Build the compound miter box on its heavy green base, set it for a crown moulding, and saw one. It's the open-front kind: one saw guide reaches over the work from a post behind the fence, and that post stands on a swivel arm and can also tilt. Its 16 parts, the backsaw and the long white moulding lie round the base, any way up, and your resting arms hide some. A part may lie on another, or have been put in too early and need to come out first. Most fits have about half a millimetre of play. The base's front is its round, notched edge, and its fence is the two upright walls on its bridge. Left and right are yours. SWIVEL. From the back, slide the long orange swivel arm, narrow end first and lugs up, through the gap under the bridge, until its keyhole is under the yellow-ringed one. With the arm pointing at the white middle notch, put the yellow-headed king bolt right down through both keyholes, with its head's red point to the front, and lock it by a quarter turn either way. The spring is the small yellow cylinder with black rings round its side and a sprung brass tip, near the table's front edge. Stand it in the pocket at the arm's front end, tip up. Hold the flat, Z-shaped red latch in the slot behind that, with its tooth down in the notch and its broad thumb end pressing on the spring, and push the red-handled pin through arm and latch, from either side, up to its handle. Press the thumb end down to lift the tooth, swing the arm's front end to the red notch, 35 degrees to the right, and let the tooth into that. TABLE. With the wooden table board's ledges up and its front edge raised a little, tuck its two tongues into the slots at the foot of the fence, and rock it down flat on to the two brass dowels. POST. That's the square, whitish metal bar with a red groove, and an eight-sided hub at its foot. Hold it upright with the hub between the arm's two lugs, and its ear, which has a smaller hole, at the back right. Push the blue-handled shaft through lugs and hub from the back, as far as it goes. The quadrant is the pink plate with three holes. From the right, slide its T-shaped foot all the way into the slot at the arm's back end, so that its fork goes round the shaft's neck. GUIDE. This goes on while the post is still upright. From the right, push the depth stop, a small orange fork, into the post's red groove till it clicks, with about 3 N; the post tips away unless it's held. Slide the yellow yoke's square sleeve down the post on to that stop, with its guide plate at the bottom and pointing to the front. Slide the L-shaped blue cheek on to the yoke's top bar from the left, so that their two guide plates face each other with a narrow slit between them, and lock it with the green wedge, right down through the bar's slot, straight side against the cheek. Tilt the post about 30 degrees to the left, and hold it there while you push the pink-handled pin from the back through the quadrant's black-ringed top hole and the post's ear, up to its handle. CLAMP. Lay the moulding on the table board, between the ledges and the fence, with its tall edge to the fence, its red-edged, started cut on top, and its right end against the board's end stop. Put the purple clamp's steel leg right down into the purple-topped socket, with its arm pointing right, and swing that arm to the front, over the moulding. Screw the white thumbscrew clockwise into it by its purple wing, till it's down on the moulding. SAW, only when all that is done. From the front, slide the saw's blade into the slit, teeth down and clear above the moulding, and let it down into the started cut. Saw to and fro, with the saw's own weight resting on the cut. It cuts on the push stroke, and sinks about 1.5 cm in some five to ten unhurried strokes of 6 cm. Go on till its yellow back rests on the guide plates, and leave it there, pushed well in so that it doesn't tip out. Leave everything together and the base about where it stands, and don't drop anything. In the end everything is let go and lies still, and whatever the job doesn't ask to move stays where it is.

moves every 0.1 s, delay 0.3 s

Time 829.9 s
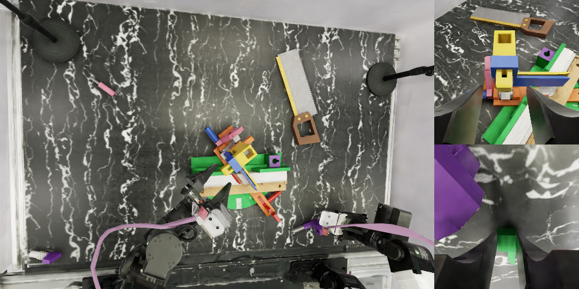C601 R631680174480598504525501597022 L529636222579515560560499420051

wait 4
R500487502 L491498501498500503500
R501475506501500500490 L482496502496499505500
R500463515505501498490 L477498506493498508500
R499455525508502497490 L476498509492499510500
R497454527510503496490 L480503509490500511500
R499468517505504497490 L487510503491502509500
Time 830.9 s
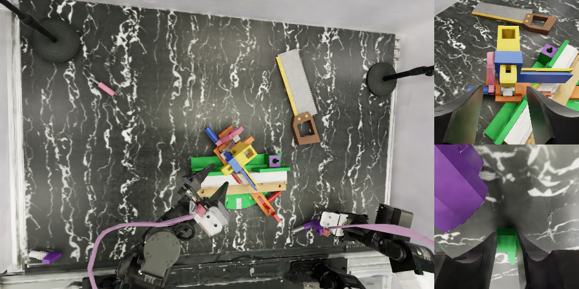C601 R631676175480598504525501597022 L525636224577519562563498422051

R497475520507506497490 L489516501490502509500
R495479526510507497490 L490520500489503508500
R492475538514508497490 L488519503488502509500
R495477536514507497490 L490513503491502506500
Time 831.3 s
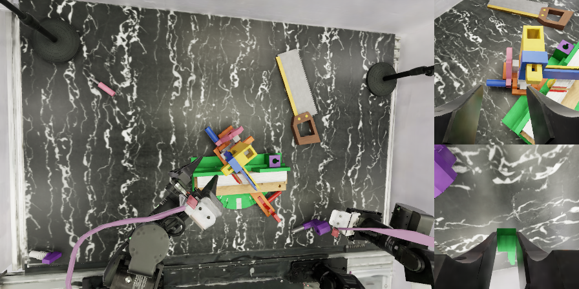C601 R630666182483598513525492596022 L520634228573526563565501424051

R494477542517509498490 L492512501492502506500
R491479545518509499490 L494512499492503505500
R486478552520509500490 L494511500492503505500
R490480546518508500490 L495509500494503503500
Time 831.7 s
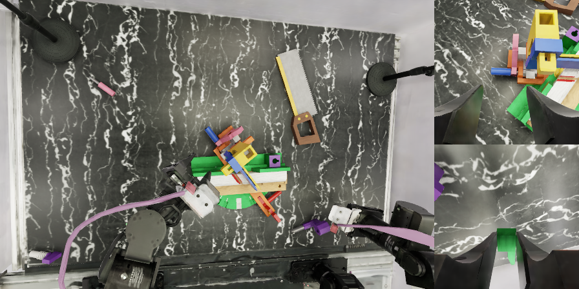C601 R626662189485597521528484595022 L517637230571535562566500425051

R488479547519509502490 L497508498495503502500
R485478547520509503490 L499507497496503501500
R479475553522509504490 L501505497496503501500
R484477546519508503490 L501504498497503500500
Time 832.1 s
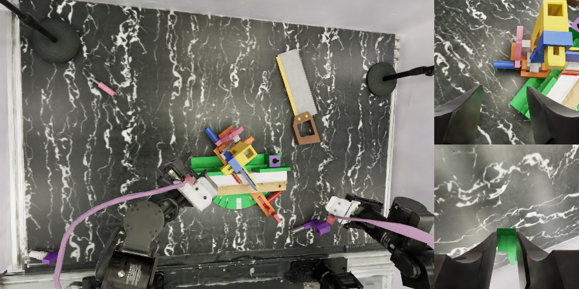C601 R622659197487594532532473591022 L515639230569540560566499425051

R482475546520508505490 L501504498497503500500
R480473546521509507490 L501503499498502500500
R473470550523508509490 L501502499
R467467551524508511490
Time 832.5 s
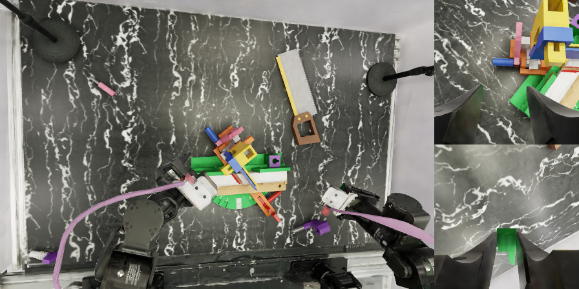C601 R616657206486589543536464586022 L515640230570541559565499424051

R465464551524508512490
R465463549524508513490
R463460547524508515490
R462460545524508516490
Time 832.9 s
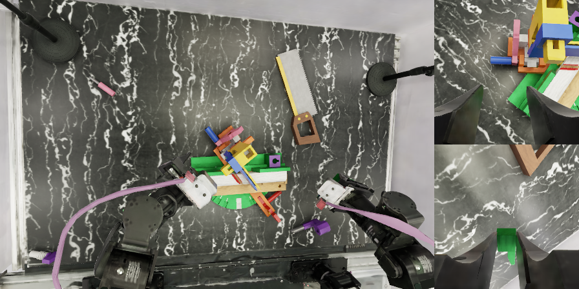C601 R607654214482581555541456580022 L515640230570542557564497423051

R462459543523508517490
R460457540523507519490
R458455538523507520490
R460454535522506520490
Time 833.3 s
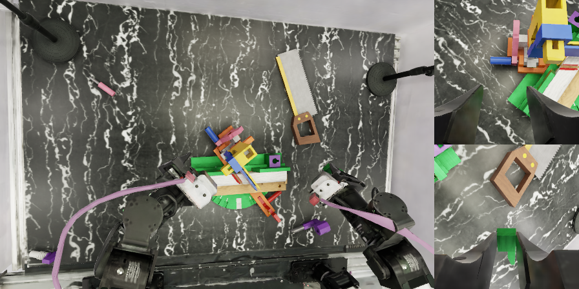C601 R596650222476571566548450572022 L515640230570542557564497423051

R458453532522506521490
R457453530521505523490
R460453528520505522490
R458453524519504524490
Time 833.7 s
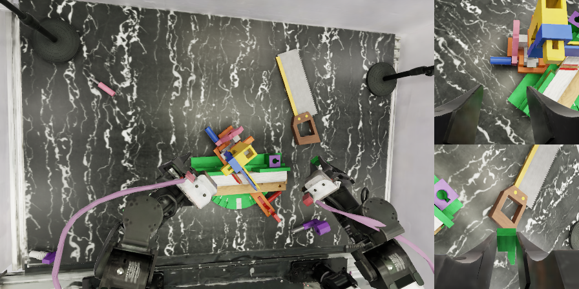C601 R585645227468559574556449565022 L515640230570542557564497423051

R457452521518504525490
R461453519517504524490
R459453516517503525490
R459452513517503526490
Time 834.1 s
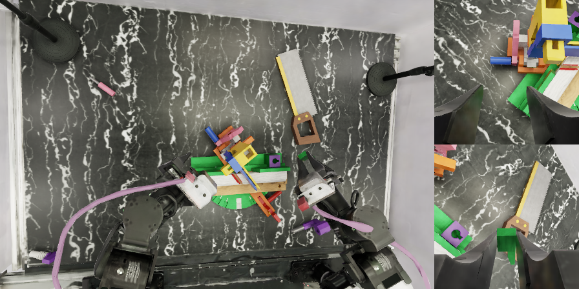C601 R573640231460546580564452560022 L515640230570542557564497423051

R464454512515503524490
R463454508514502526490
R464455506513501527490
R462455502513501529490
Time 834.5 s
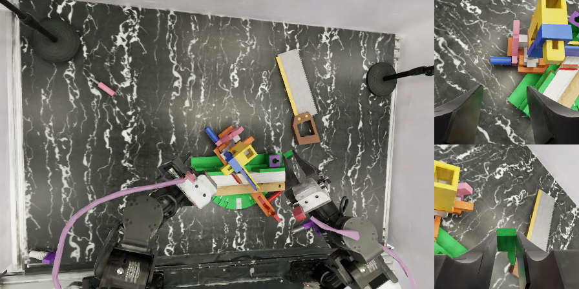C601 R560634231453532582571458557022 L515640230570542557564497423051

R460455498513500530490
R462458495511499530490
R465460494510499530490
R468463492509498530490
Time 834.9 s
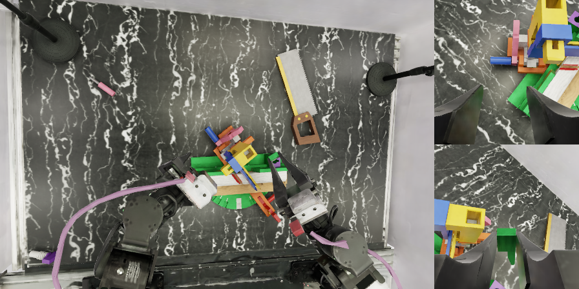C601 R549628230446517582576468556022 L515640230570542557564497423051

R471465491509498529490
R480468493508499525490
R484472494507500523490
R487474494507500522490
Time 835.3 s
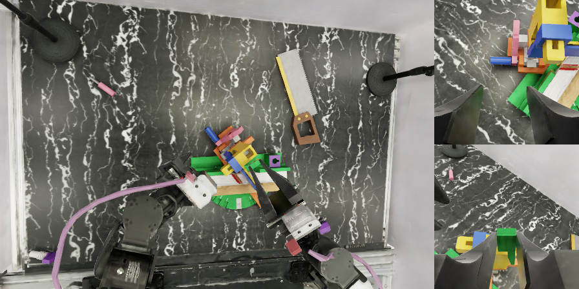C601 R537624227440502580578482559022 L515640230570542557564497423051

R488477494506500521490
R490480495505500518490
R494483497505500516490
R498486498505501513490
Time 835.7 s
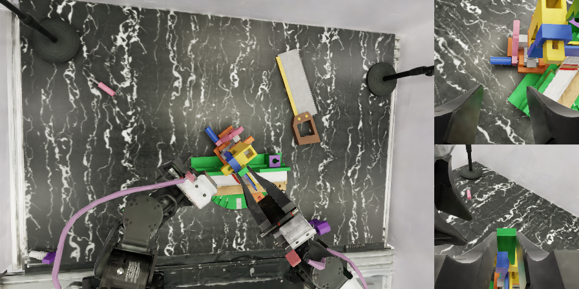C601 R531622224438492578579491561022 L515640230570542557564498423051

R500490499505501512490
R500492499504501511490
R499494499503501510490
R499495499503501509490
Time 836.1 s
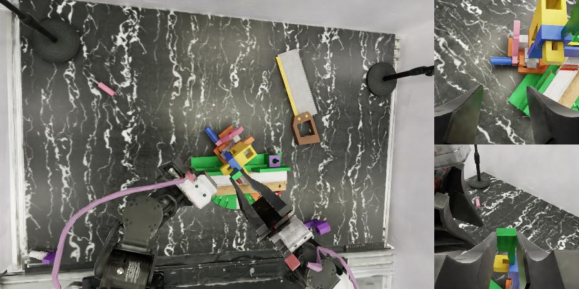C601 R529622223438487577578495562022 L515640230570542558564498423051

R499495499502501507490
R501495500502502506490
R502495501501502506490
R502495502501502506490
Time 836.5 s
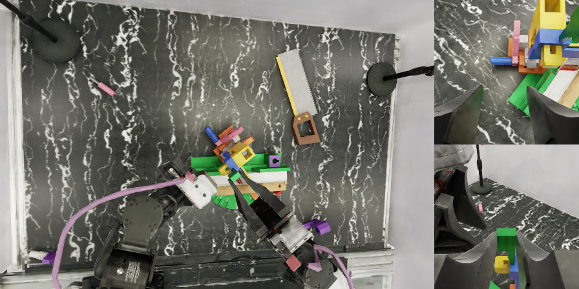C601 R528622222438483576578497563022 L515640230570542558564498423051

R502495502501502505490
R502495502501502505490
R502495501502502504490
R501495501501501504490
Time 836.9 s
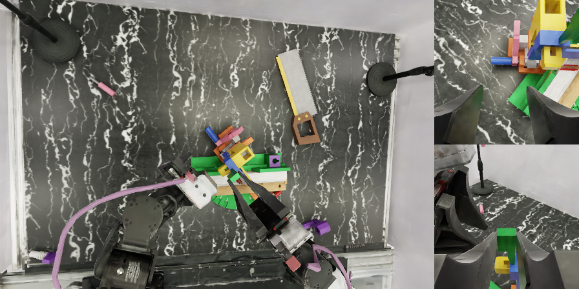C601 R528622222438482577578498562022 L515640230570542558564498423051

R500496500
R500496500
R500496500
R500496500
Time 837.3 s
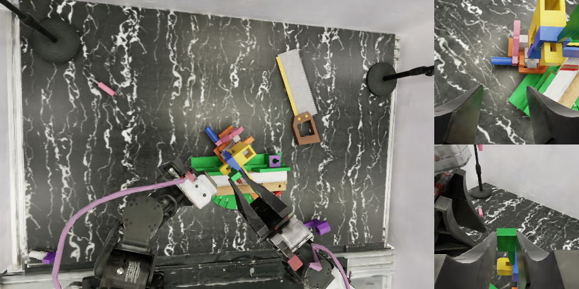C601 R529622222440480578579501561022 L515640230570542558564498423051

R500496500
R500497500
R500497500
R500497500
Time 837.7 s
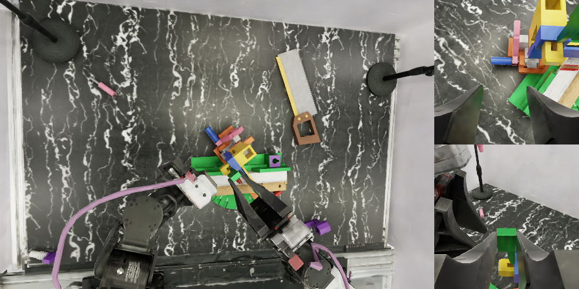C601 R529622222440479578579501561022 L515640230570542558564498423051

R500497500
R500498500
R500498500
R500498500
R500498500
R500498500
R500498500
R500498500
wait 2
R499501500
R499504500500500499490
R499505500
R499506500
R499506500
R499506500
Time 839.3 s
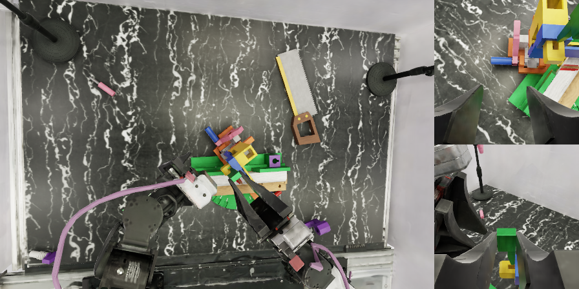C601 R529622222440479577579501561022 L515640230570542558564498423051

R499507500
R499507500
R499506500
R499505500
R500503500
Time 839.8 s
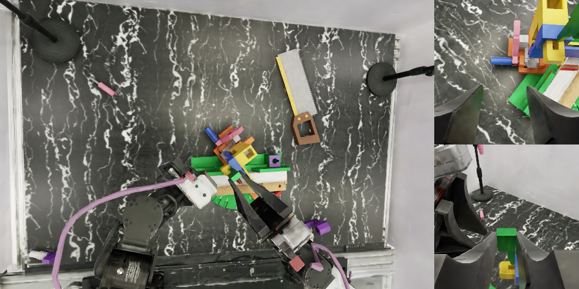C601 R528622222440479577579501561022 L515640230570542558564498423051

R501502500
hold
hold
hold
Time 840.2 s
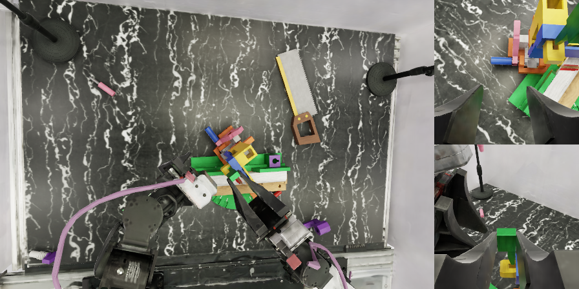C601 R528623222440479577579501561022 L515640230570542558564498423051

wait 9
R500500500
R501501499
R500501499
R499501500
R499500501
R499500501
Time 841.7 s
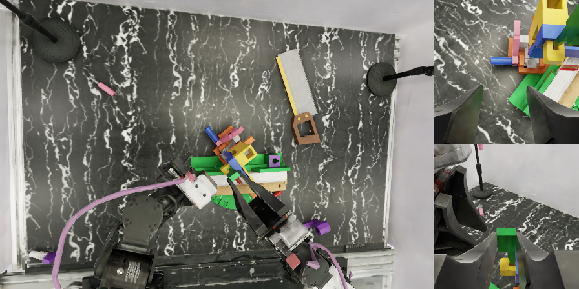C601 R528624222440480577579500561022 L515640230570542558564498423051

R499501502
R500502502
R500503501
R500504501
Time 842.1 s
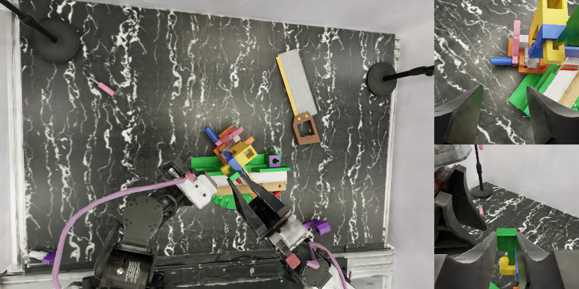C601 R528623222440480577579501561022 L515640230570542558564498423051

R500505501
R499505501
R499505501
R499504501
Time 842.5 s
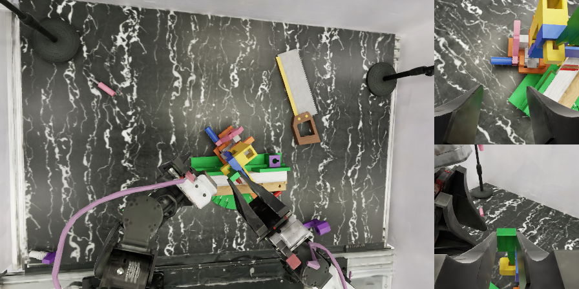C601 R528624222440479577579501561022 L515640230570542558564498423051

R499504501
R499504501
R499504501
R499503501
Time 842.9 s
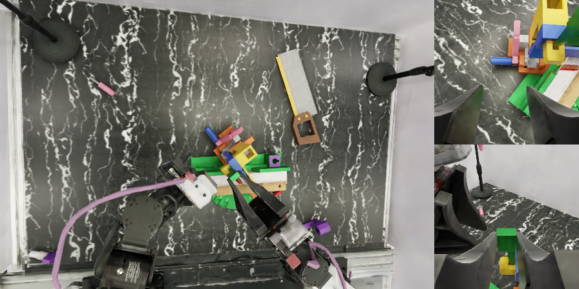C601 R528624222440479577579501561022 L515640230570542558564498423051

R499502501
hold
hold
hold
hold
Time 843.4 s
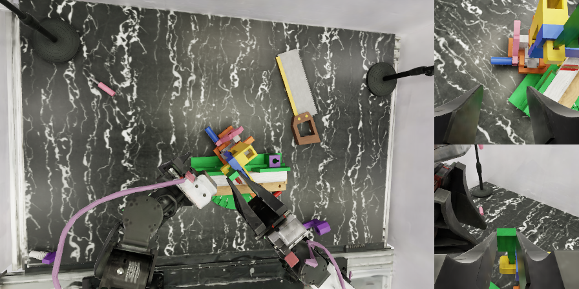C601 R528625222440480577579501561022 L515640230570542558564498423051

hold
R500501500
R500504501
R501507501
R501509501
R502509501
R502508501
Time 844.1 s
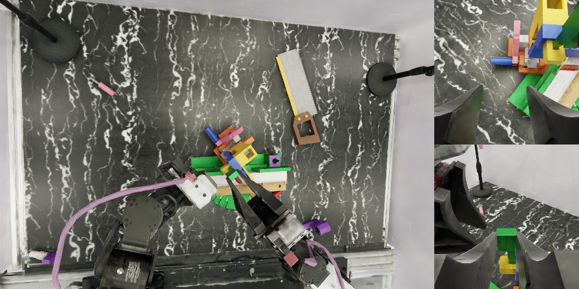C601 R528626223440479577579501561022 L515640230570542558564498423051

R502507501
R502508501
R502508501
R502509500
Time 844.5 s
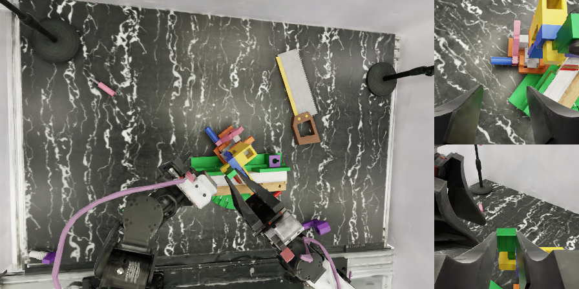C601 R528628223440480577579501561022 L515640230570542558564498423051

R502510500
R502512500
R502513501
R501512501
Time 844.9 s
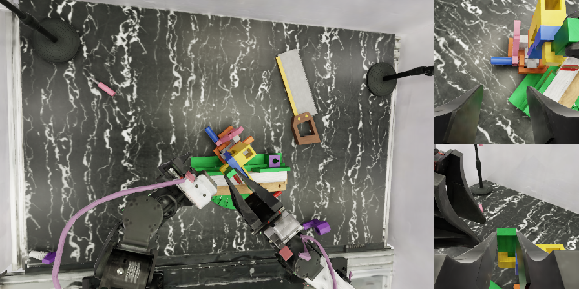C601 R528630223440478577579501561022 L515640230570542558564498423051

R501510501
R501510500
R502510500498500498490
R502510500498500498490
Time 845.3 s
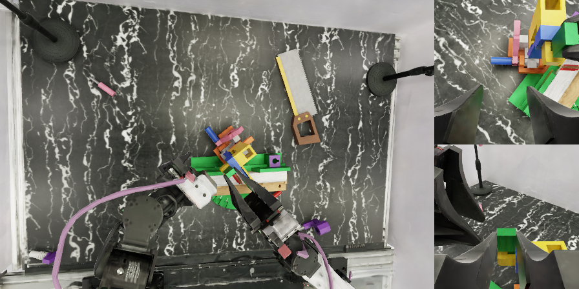C601 R528631223441477577579501561022 L515640230570542558564498423051

R502510501498500497490
R501510501497500497490
R501510501497500497490
R500510500497500497490
